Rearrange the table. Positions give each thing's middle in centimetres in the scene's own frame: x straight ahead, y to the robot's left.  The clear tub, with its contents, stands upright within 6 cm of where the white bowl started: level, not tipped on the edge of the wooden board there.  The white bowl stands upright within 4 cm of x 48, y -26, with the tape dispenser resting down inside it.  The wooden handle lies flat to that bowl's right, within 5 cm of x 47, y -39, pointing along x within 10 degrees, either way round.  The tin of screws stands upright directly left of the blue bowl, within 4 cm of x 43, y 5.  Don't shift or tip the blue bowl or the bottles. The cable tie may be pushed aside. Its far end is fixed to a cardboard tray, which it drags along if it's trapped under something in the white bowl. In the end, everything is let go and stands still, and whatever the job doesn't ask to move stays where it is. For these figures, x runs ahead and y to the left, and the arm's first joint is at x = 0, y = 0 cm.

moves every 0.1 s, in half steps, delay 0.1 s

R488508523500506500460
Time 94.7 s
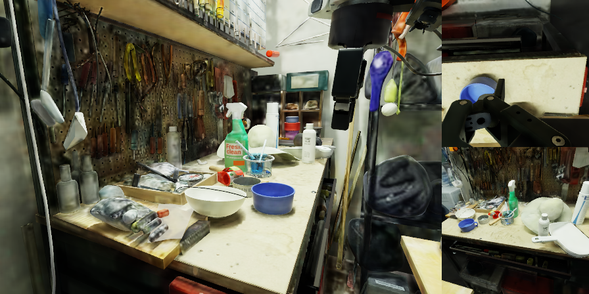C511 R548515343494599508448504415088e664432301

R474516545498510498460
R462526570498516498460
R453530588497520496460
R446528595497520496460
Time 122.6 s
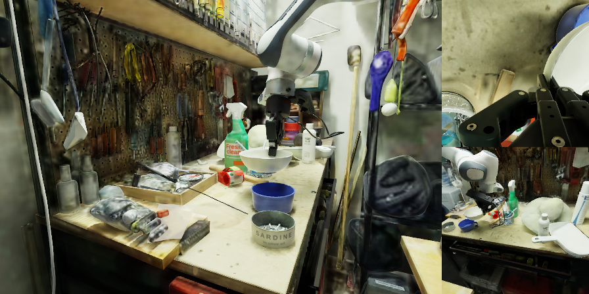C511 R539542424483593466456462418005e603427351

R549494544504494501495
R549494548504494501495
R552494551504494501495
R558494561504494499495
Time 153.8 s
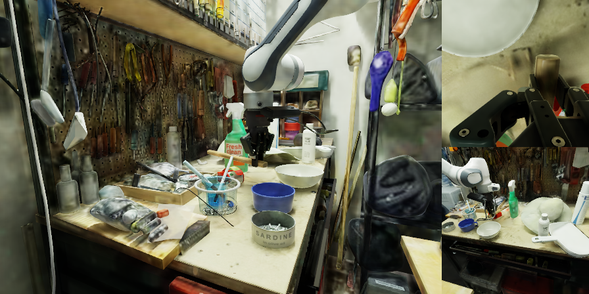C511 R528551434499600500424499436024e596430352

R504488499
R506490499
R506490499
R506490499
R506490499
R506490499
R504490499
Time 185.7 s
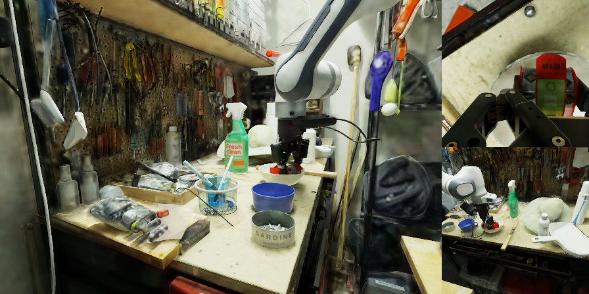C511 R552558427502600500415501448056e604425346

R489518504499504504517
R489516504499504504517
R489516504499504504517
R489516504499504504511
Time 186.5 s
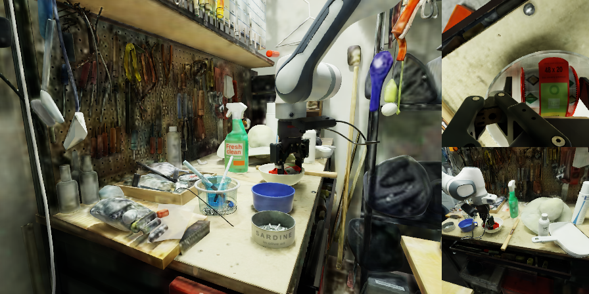C511 R552559428501600500414501449073e603426346

R491506504
R491504504
R491502504
R491502504
R491502504
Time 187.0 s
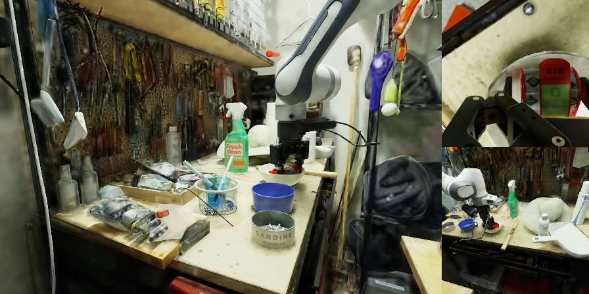C511 R552560428500600500414500449073e603426347

R492502503
R494502503
R497502505
R497502505
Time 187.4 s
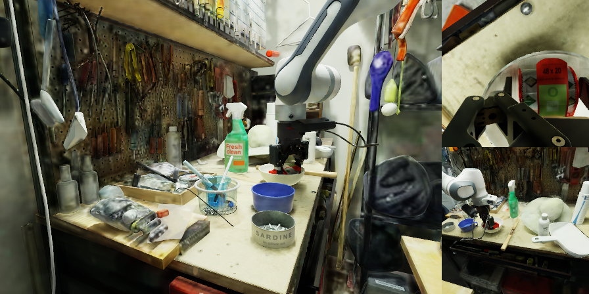C511 R551560427500600500414500449073e603426347

R497500505
R497500505
R497500505
R497500505
R497500505
R497500505
R496500503
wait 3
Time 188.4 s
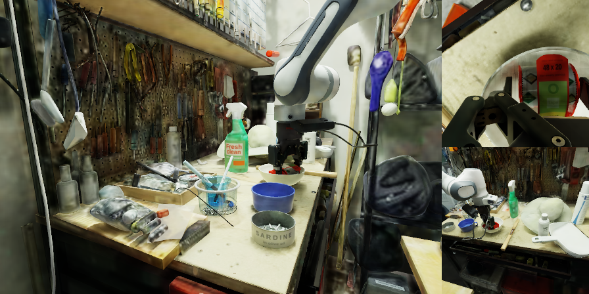C511 R551561428500600500414500449073e602426347

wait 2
R502472498
R502444498
R503398493
R505360485
R509334470500500498515
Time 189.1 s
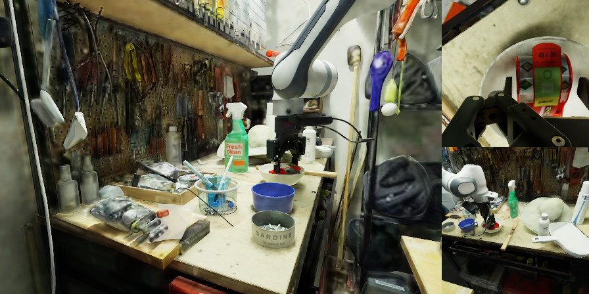C511 R549554429499600500414499449073e604425345

R512324455501500496515
R514328441503500493514
R514336432503502493500
R515364438503502493500
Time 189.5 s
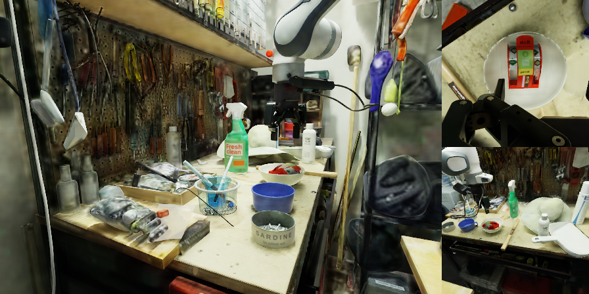C511 R548530425497600499415497448088e615421336

R517390448503504493500
R520434466503504493500
R521468480502504491500
R521490490502504491500
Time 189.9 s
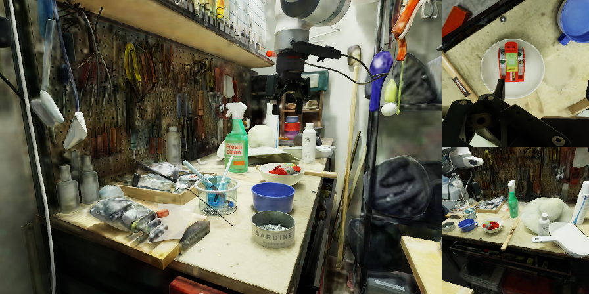C511 R547514418496600499415496447088e623419329

R519498494502504491500
R519498494502504491500
R519498494502504491500
R519498494502504491500
R519498494502504491500
R519498494502504491500
R513498496503502493500
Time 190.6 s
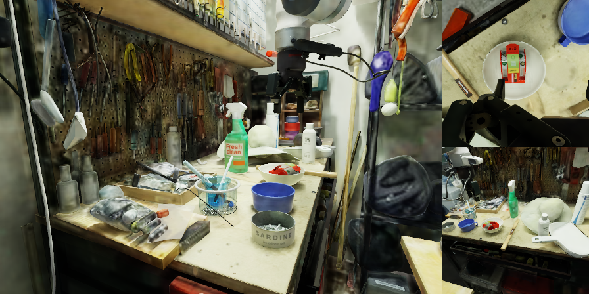C511 R548513418498600499415498448088e623419328

R509496494
R505496495
R506498497
R506498497
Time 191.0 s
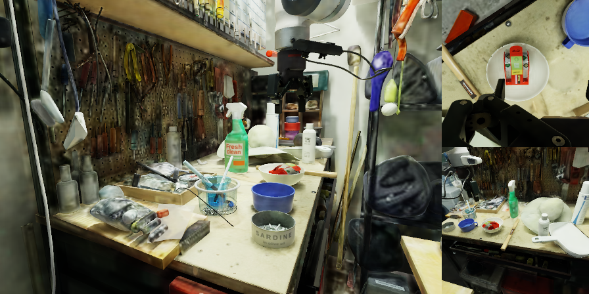C511 R549513418500600500414500449088e623419328

R506498497
R506498497
R506498497
R506498497
R506500497
R504500497
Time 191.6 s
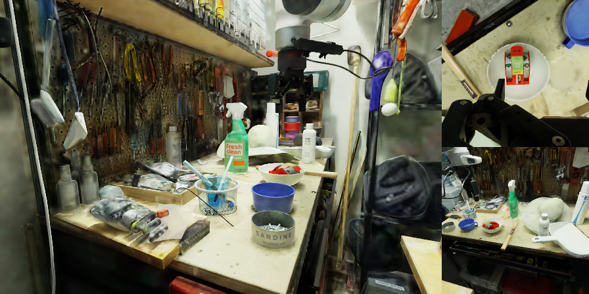C511 R549513418500600500414500449088e624419328

R502502498
R502502498
R502504498
R502504498
R502504498
R502504498
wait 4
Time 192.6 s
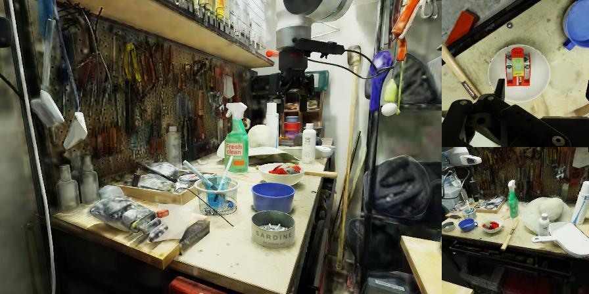C511 R550513417500600500414500449088e624419327

hold
hold
hold
hold
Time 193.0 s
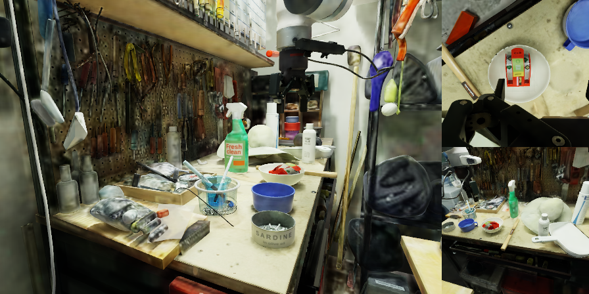C511 R550513417500600500414500449088e624419327

hold
